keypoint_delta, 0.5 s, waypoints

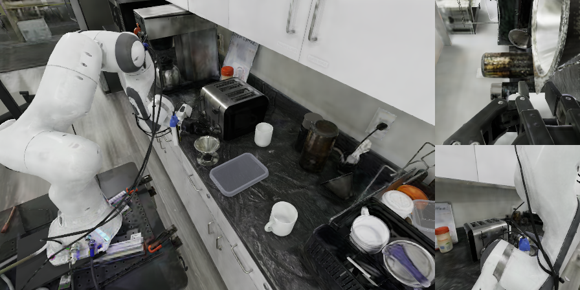R -16 637 791, 88 0 -48, 0 100 0, 26. Camera 719, -1 66 75, 100 1 0

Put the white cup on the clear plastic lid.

R481451509500517493485526486
